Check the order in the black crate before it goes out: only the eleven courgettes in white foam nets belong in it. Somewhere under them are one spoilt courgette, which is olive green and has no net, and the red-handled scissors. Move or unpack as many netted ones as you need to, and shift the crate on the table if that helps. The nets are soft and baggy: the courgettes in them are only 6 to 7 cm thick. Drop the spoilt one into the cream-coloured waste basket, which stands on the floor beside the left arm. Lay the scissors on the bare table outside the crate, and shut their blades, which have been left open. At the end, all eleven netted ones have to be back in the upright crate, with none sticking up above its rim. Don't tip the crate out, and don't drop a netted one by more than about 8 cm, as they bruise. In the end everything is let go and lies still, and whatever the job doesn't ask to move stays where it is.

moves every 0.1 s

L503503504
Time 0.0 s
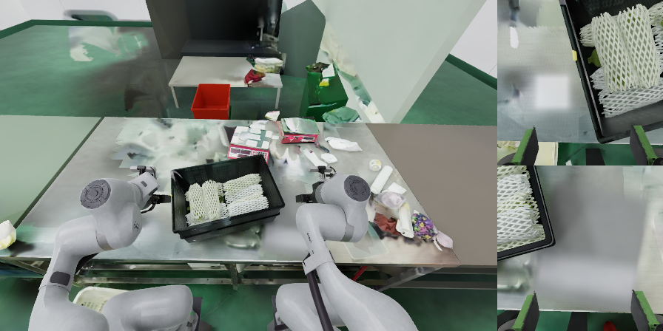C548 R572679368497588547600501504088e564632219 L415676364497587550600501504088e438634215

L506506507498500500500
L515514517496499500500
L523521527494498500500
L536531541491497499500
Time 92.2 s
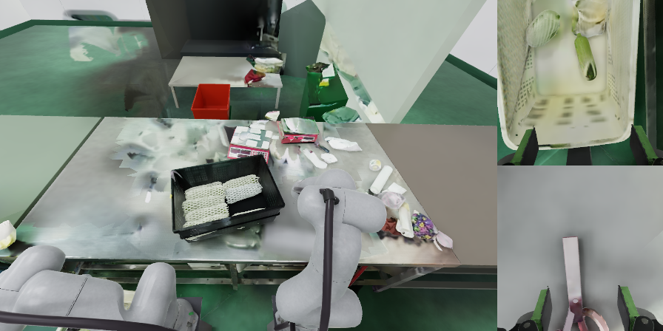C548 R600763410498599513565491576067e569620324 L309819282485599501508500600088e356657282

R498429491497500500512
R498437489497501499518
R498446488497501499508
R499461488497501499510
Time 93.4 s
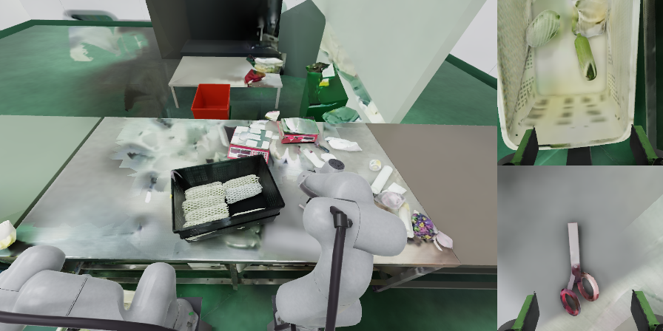C548 R599741409498599512565492576088e568612308 L309819282485599501508500600088e356657282

R501494495
R500496498
hold
hold
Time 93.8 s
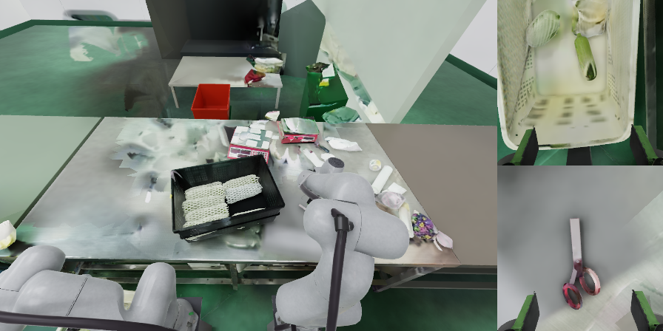C548 R599740408499599511565493576088e568611307 L309819282485599501508500600088e356657282

R501502500
R501502500
R501502500
R501502500
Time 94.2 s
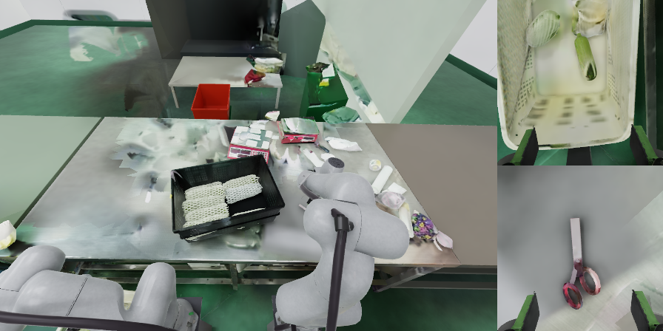C548 R599740407499599511565493576088e568611307 L309819282485599501508500600088e356657282

hold
hold
hold
hold
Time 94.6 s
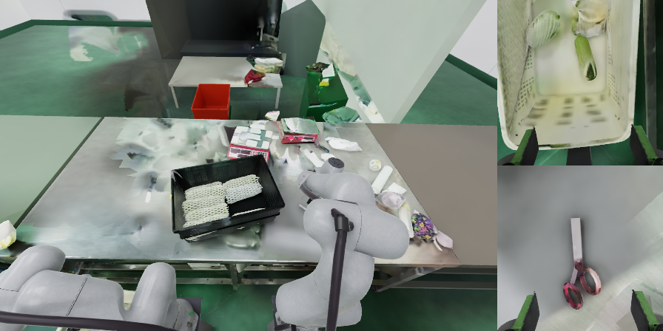C548 R599740407499599510565493576088e568611307 L309819282485599501508500600088e356657282

hold
hold
hold
hold
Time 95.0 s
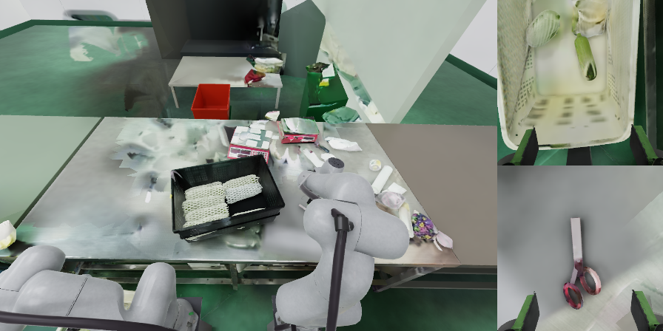C548 R599740407499599510565493576088e568611307 L309819282485599501508500600088e356657282

done
